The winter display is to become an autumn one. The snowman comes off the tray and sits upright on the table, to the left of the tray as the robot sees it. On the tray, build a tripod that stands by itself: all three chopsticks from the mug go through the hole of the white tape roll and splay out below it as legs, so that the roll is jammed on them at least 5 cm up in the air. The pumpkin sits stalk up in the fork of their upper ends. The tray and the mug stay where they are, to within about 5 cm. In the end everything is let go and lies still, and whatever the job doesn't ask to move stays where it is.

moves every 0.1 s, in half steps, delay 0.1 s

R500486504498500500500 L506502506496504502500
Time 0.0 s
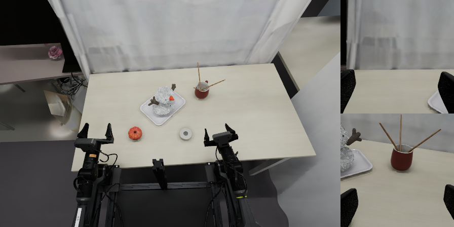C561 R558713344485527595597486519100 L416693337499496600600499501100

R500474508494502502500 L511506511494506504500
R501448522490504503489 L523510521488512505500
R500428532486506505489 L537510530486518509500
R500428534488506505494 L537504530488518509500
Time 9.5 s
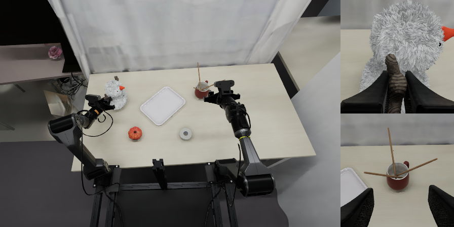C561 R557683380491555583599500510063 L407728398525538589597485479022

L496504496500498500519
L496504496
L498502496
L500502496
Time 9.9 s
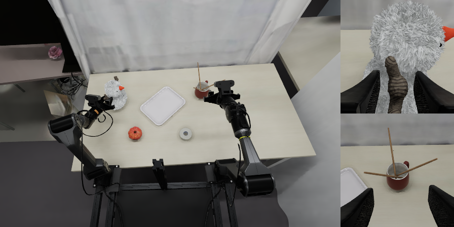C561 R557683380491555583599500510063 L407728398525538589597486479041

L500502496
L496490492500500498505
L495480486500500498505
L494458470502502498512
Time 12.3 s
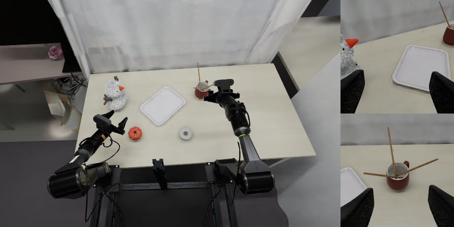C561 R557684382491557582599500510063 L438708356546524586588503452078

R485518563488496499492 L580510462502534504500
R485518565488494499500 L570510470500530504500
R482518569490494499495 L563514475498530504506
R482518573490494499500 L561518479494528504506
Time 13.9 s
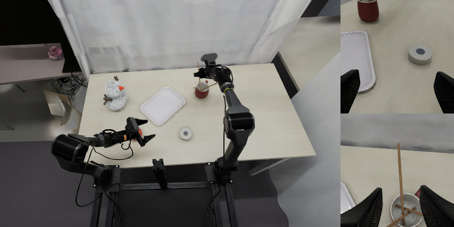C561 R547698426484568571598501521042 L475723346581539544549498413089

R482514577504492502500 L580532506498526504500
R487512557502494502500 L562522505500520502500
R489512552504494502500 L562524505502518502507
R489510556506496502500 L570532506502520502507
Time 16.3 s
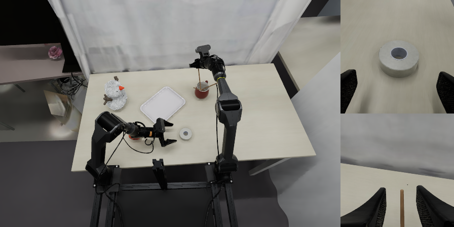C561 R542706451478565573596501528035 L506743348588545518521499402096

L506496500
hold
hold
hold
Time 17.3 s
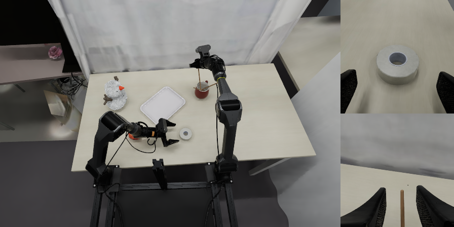C561 R542706451477564573596502528035 L511745349589542517519499402096

R499566516 L564538509503500488500
R501558512 L560530511503500490500
R502546508 L554524511502500492500
R502528506 L538514508
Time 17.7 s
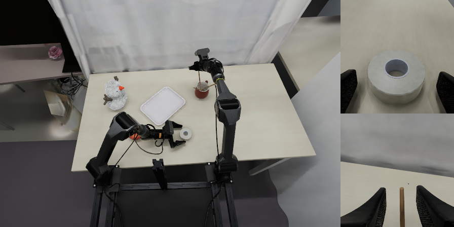C561 R542713453477564573596502528035 L521752350592536517518499402096

R502518504 L526508505
R502516504500500498465 L512502503500500500460
R502514502500500498465 L504502502498500500460
R502516502500500498481 L500502502498498502460
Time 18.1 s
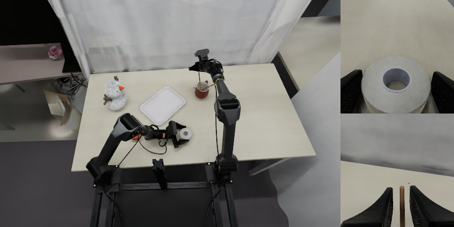C561 R541715453477564573596502529004 L525753351592534517518499402074

R502514502 L500502502500498502460
R502514502 L498504502500500502460
R502512502 L498504502498500502460
R500502502502500500497 L498494502
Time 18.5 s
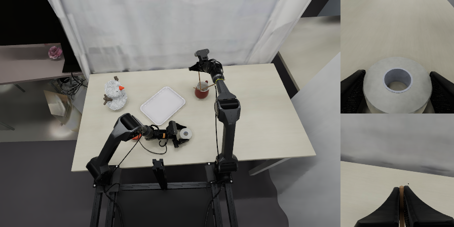C561 R542715453477564573596501529004 L525753351592534517518499402074

R498492504 L498486502
R496470508508500502497 L494468508
R493446510514500505497 L489450513500498500490
R491416514520500507497 L474436533502496498490
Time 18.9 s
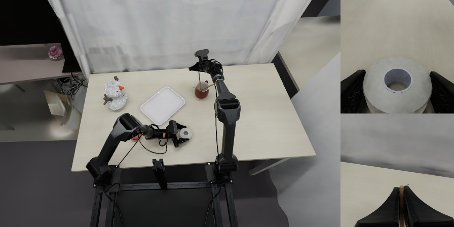C561 R542715453477563574596501529004 L525752352592536517519499402074

R489386515526500507497 L457436554500494498490
R489370511530500510497 L446448567500492500490
R490362505530500510497 L442460569498492502490
R490368499528500507497 L446464567500492500490
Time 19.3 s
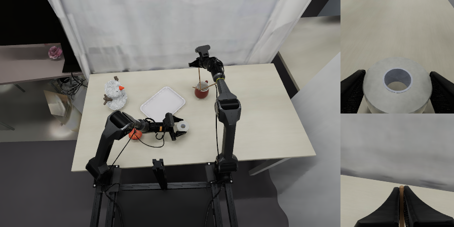C561 R541702456475554581596501529004 L518743361591535521523498403074

R482376491522496507497 L450462570502494498490
R471384482520492507497 L452458572502494498490
R463388476518488507497 L450458572502494498490
R446402463514482507497 L450458572502492498490
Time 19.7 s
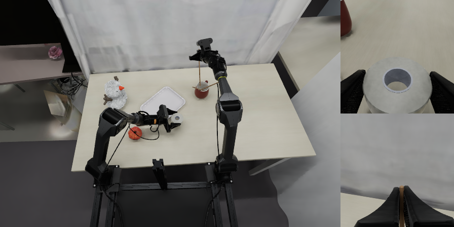C561 R540689456473545585596501529004 L511740372590536524527498404074

R430412454510476507497 L450460572502492498490
R421420448508472506497 L450460572502492498490
R438440459504478504497 L463468548
R438444457506478504497 L463468548504496500490
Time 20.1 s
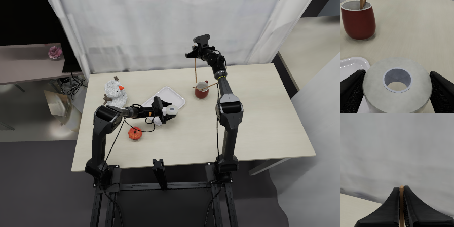C561 R531679452463540584592502539004 L503735383589535529532497405074

R432442450506476504497 L461466554504494500490
R423438444506472504497 L457462562504494500490
R434450451504476504497 L461468552502494500490
R433454446504474504497 L463470548502494500490
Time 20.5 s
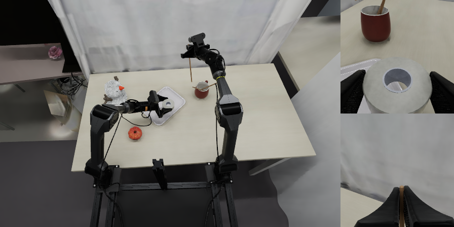C561 R521674447454537580587503549004 L498732391588535532535498406074

R429452442504470504497 L463472548
R423450436506468504497 L461472552502494500490
R435456445504474504497 L468480540
R433456442504472506497 L474488529
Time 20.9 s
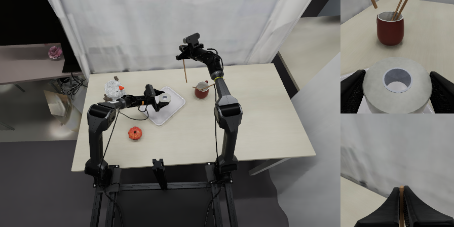C561 R511670441443535574580504560004 L493728399587534535537499407074

R429460436504468506497 L479492523
R421460430506464506497 L481490521500498500490
R439462441506472504497 L485490515
R437466439504470506497 L489492511
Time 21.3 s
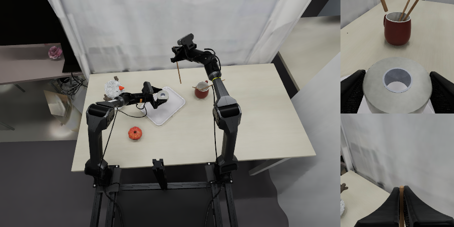C561 R500666433431531565570505572004 L490727403587535536539499408074

R431470432504468506497 L494494506
R426472426504464508497 L494494504
R420476422504462508497 L494494504
R424478424504462508497 L494494504
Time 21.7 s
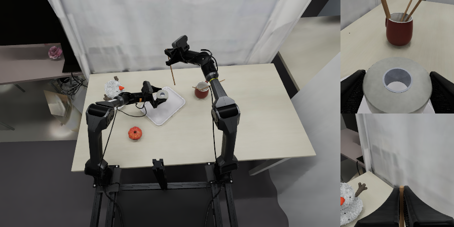C561 R490665426421528555558506581004 L489727403587535536539498408074

R433480430504466508497 L496494504
R453484446502474506497 L498494502
R460488454500476506497 L500496500
R464492456500478506497
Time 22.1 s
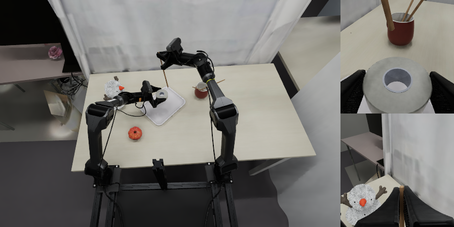C561 R483663420414524546549506587004 L489726404586535536539499408074

R464494458500478506497
R466494460500480504497
R470494462500482504497
R476494467500484502497
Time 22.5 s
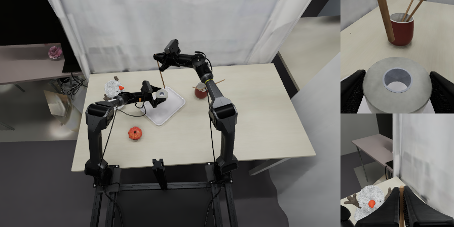C561 R479663417411521540542507590004 L489726404587534536539498408074

R478494469500486504497
R478494467498484504497
R476494467498484504497
R478496469498486502497
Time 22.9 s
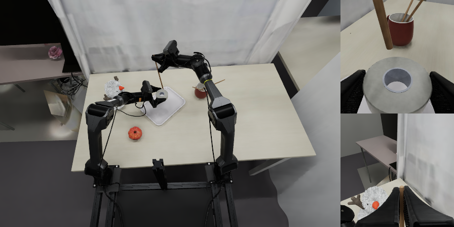C561 R477663415409520537539507592004 L489726404587534536539498408074

R483492471500488502497
R487490475500490502497
R489490475500490502497
R489492477500490502497
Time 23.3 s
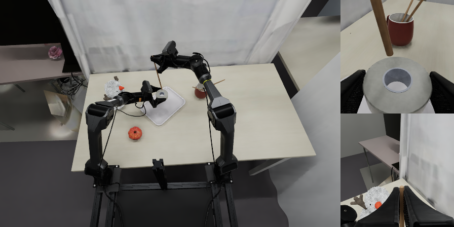C561 R476664414409519536538507592004 L489726404587534536539498408074

R491492478498490500497
R491492480498492500497
R495492486
R498492494
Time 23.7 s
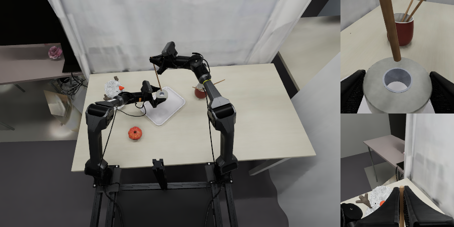C561 R475664412407520532534508594004 L489726404587534536539498408074

R500492498
R502492500
R502494500
hold
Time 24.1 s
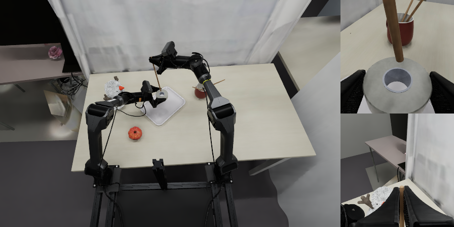C561 R474663411407519532534508594004 L489726404587534536539498408074

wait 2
R500502500
R500506500
R498514498502500500497
R496524496
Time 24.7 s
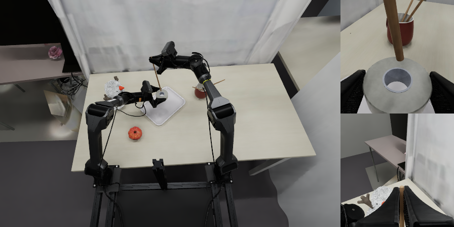C561 R475664411407520532534508594004 L489726404587534536539498408074

R496532496504500502497
R496534496
R500534498
R504534500
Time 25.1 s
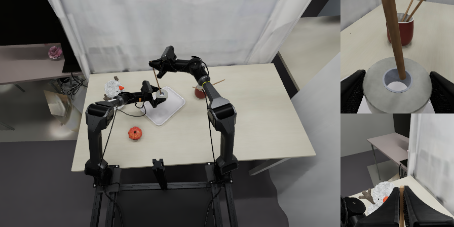C561 R474669410407520530532507594004 L489726404587534536539498408074

R506532500
R508534500
R508538502500504500497
R506542502
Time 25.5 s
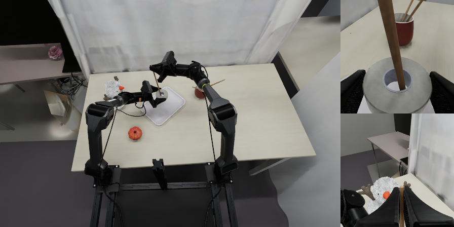C561 R474675409406519530532507595004 L489726404587534536539498408074

R502550506496504494497
R497560510493504490497
R493574514489504485497
R491594516483502481497
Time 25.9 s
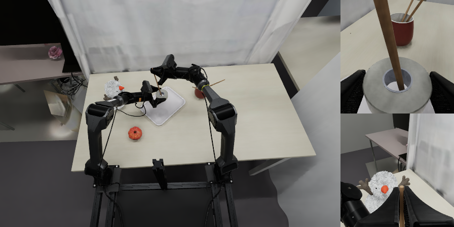C561 R474682409408523531533507594004 L489726404587534536539498408074

R491604514481502477497
R495600512481504477497
R500592508483504479497
R502586504483502479497
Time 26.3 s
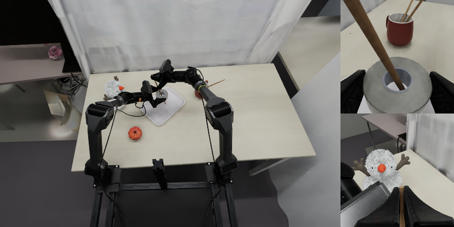C561 R473696410411535528534511593004 L489726404587534536539498408074

R504574502487502483497
R504564500489502487497
R502544500492502492497
R502536500494502494497
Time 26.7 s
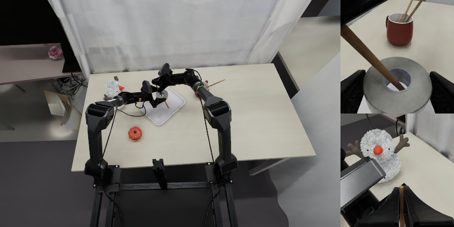C561 R474705410414544525535514593004 L489726404587534536539498408074

R502530500494502496497
R502526500496504496497
R502524500496504498517
R502522500496502498517
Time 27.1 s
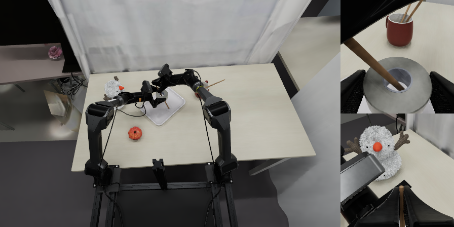C561 R474707409414545525535515593008 L489726404587534536539498408074

R502518500496502498511
R500516502
R502514502
R500512500
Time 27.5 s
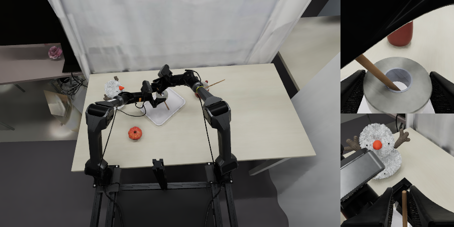C561 R474708409415546525535516592019 L489726404587534536539498408074

R504502500
R506492500
R520472497
R532452496
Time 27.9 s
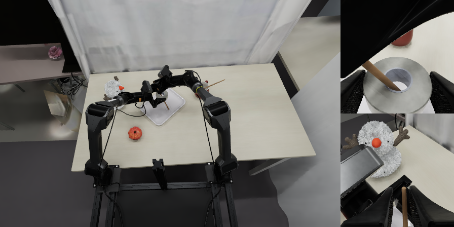C561 R474709409415547525536517592019 L489726404587534536539498408074

R557432485500506502500
R579418474498510504500
R586426466496512504500
R584438464496514504500
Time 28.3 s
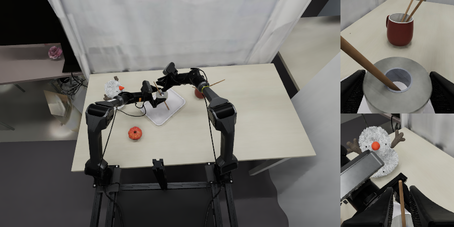C561 R483700407416547528541518590019 L489726404587534536539498408074

R580450462496514504500
R558464471498510504500
R557464473498512506500
R564460471498514506500
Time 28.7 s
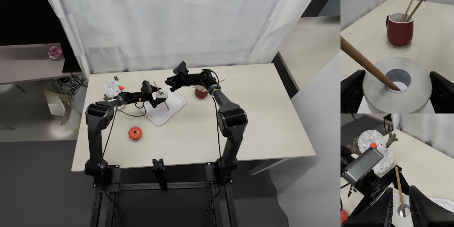C561 R496694403419547535549521585019 L489726404587534536539498408074

R574456468498518508500
R557460475500514508500
R559464477500514508505
R567464475500518508505
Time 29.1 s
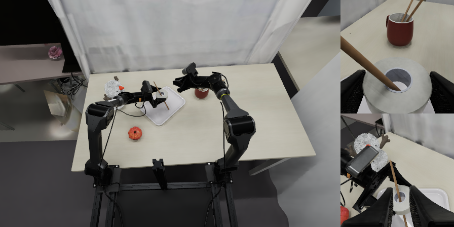C561 R507690399422545542556523579021 L489726404587534536539498408074

R578464472499522510500
R559468479502516508500
R561472483502518508500
R569474486502522508500
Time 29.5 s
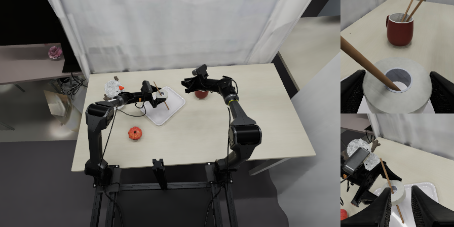C561 R519686397426544551565525572023 L489726404587534536539498408074

R581474484499526510500
R559476487500518508500
R560484493500520508500
R568490495497522510500
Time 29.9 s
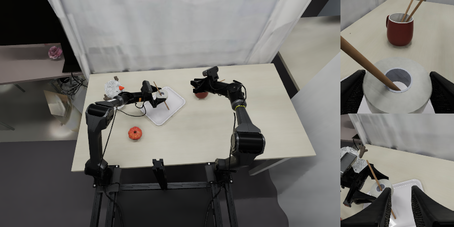C561 R531685396433542561573528562023 L489726404587534536539498408074

R580494498497526510500
R582498506495526512506
R580504510493526512506
R579508514493526514500
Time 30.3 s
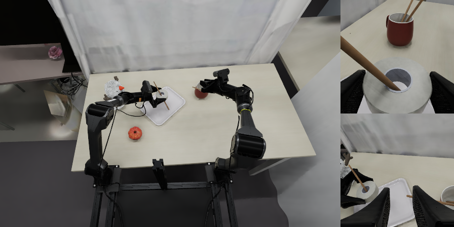C561 R545686397442541570581533548028 L489726404587534536539498408074

R552504509495516510500
R549514517493514512500
R555524525491514514500
R566532531489518515500
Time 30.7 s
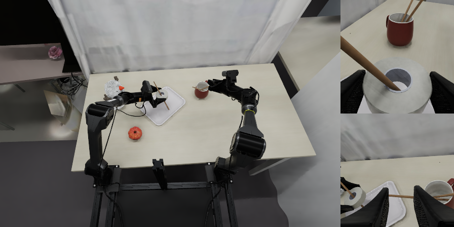C561 R554688399447541574584538539028 L489726404587534536539498408074

R549522525491514512500
R547520528493512512500
R552522537493512512500
R562528543493514512500
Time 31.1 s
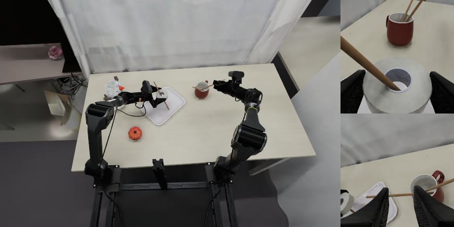C561 R563695404451544576584546528028 L489726404587534536539498408074

R548518533495510510500
R542516532495510510500
R540516532497508510500
R540516534497508510500
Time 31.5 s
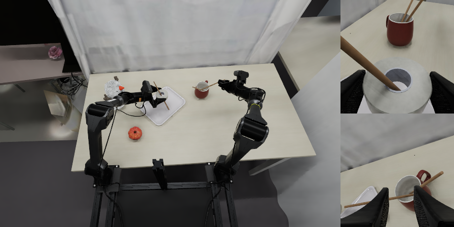C561 R571701409454546576584551519028 L489726404587534536539498408074

R537514530500508508500
R529508524500506506500
R519498517
R517496515502502502505
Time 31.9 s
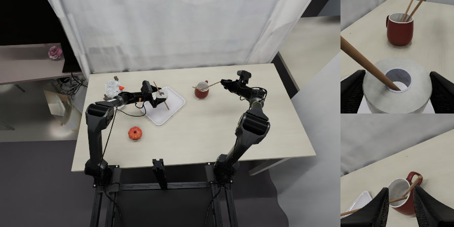C561 R576706413456546577582555514028 L489726404587534536539498408074

R517496515502502502505
R517498515
R517498513502502504500
R517498513
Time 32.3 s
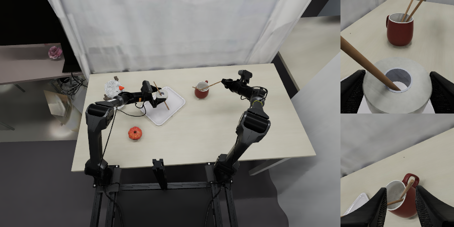C561 R578708415457547577582556512033 L489726404587534536539498408074

R517498513502502504500
R511494511
R508490508
R506488506
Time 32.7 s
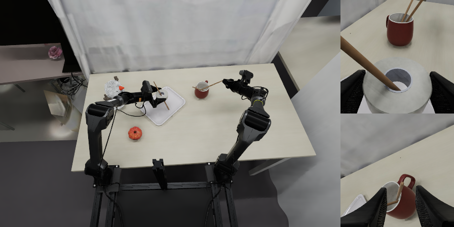C561 R580709416457547577581557511033 L489726404587534536539498408074

R504486504
R504486504
R502486504
R502488504
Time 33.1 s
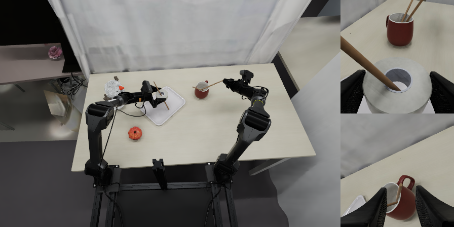C561 R581709417457546578581557511033 L489726404587534536539498408074

R500492502
hold
hold
hold
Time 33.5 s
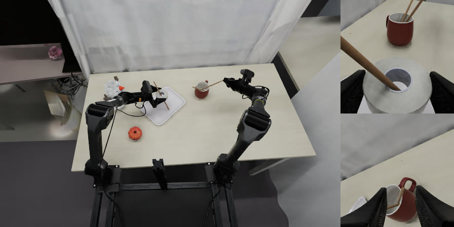C561 R581708417456545578581557512033 L489726404587534536539498408074

hold
R498504504
R494508506
R487518513498500502500
R483524521
R479530527498498500500
